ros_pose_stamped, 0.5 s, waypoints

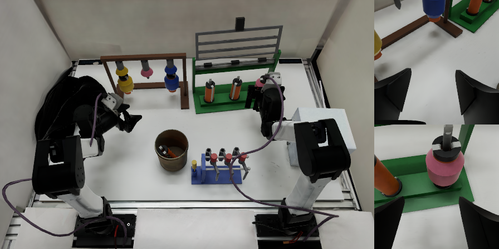R 478 -263 101, 95 -5 -30, -5 -100 -1, 80. L 391 235 127, 73 -67 -13, -68 -73 0, 68. Camera -178 14 954, 52 1 -85, 0 -100 -2
right_pose: {position: {x: 0.4776, y: -0.2626, z: 0.1011}, orientation: {x: 0.805, y: -0.022, z: 0.593, w: 0.012}}
right_gripper: {position: 0.0797}
left_pose: {position: {x: 0.3908, y: 0.2349, z: 0.1267}, orientation: {x: 0.701, y: -0.273, z: 0.613, w: 0.241}}
left_gripper: {position: 0.0684}

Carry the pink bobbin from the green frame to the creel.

right_pose: {position: {x: 0.4944, y: -0.2822, z: 0.0886}, orientation: {x: 0.795, y: -0.025, z: 0.606, w: 0.022}}
right_gripper: {position: 0.0804}
left_pose: {position: {x: 0.3909, y: 0.2350, z: 0.1268}, orientation: {x: 0.702, y: -0.273, z: 0.613, w: 0.241}}
